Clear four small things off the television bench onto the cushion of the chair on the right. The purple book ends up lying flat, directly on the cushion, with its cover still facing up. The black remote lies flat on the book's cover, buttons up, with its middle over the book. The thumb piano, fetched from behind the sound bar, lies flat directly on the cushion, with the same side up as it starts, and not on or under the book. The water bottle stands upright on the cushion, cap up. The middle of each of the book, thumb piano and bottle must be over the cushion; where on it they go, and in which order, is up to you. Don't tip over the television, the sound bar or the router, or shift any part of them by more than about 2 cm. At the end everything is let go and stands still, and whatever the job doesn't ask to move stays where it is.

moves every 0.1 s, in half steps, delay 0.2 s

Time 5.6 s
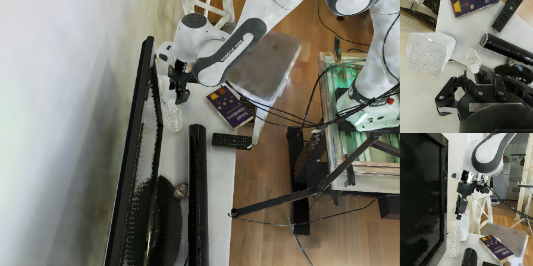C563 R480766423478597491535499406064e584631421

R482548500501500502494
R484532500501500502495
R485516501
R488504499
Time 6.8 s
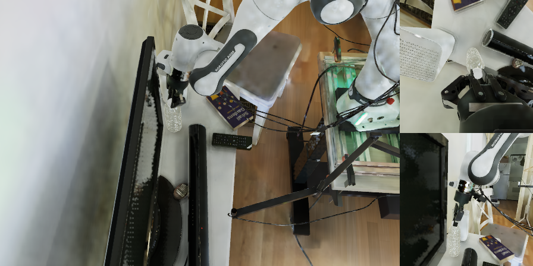C563 R477775423477597491535500406029e579638421

R504502501500500500471
hold
R504502501
R504502501
R504502501
R507486504
R511468507
R518446513
R523422516
R523428514
R524444510
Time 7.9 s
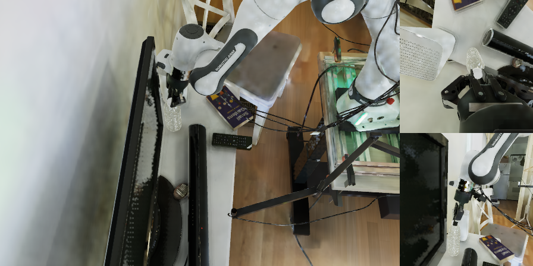C563 R477773423476597492535500406029e580637421

R526464504
R522480503499498494490
R516488502
R509492504
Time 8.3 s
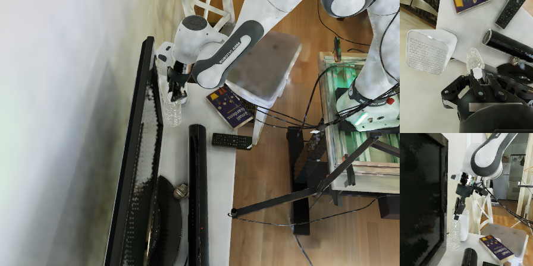C563 R478766425475597492534501406029e583632421

R503494503
hold
hold
R498502501
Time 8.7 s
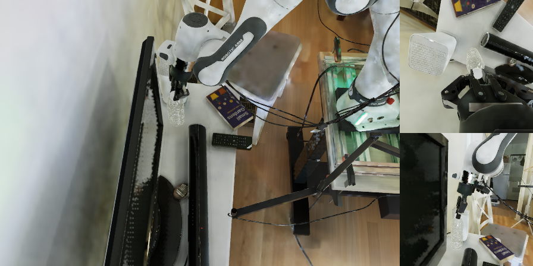C563 R480765425477597491535499406029e585631421

R498502501
R498502501
R496502501
R496502501
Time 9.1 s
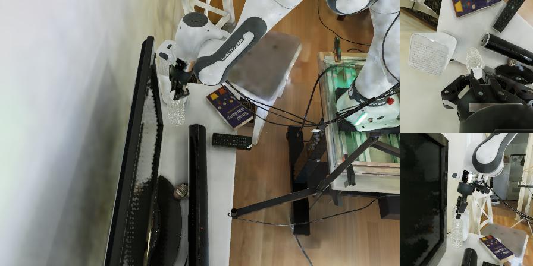C563 R480764425477597491535500406029e585631421

R496502499
R496502499
R496502499
R520494511500508500490
R544486523500514500490
R568478535500520500490
R584468543500524502490
R589462547501526504490
R593462550501528506490
R592464552499530506490
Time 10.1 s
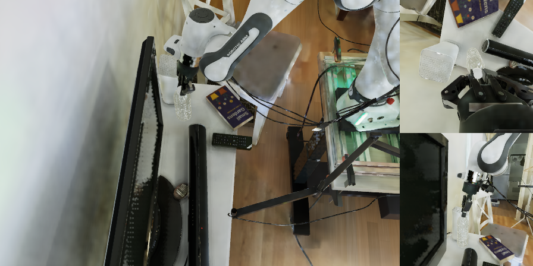C563 R488764431479598494528500404029e589627422

R589468555499530506490
R585472558499530506490
R581476563499530506490
R577480564499530506490
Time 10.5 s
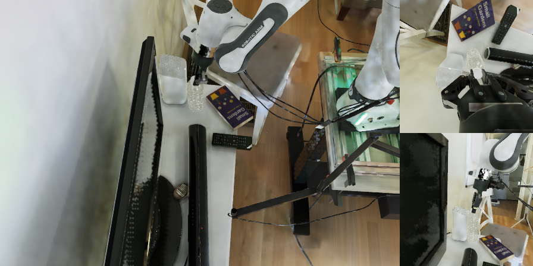C563 R500760439479598497516500401029e597621423

R572482567498530508490
R567484570500530508490
R564488574500530508490
R560490575501530506490
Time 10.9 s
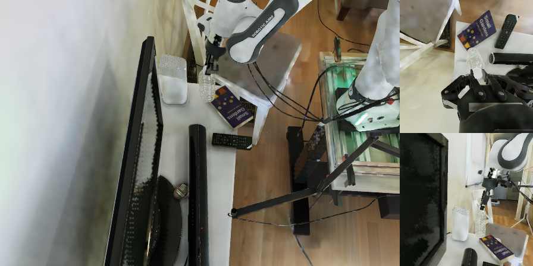C563 R511759450479598500503500400029e603617424

R557492578501530506490
R555494579501530506490
R552496581500530508490
R550498580500530508490
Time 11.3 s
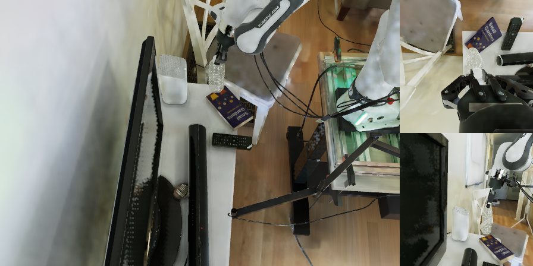C563 R520758461479598503490501401029e607615427

R550500582501528506490
R547502586502526507490
R542506587502526507490
R538514590502526507490
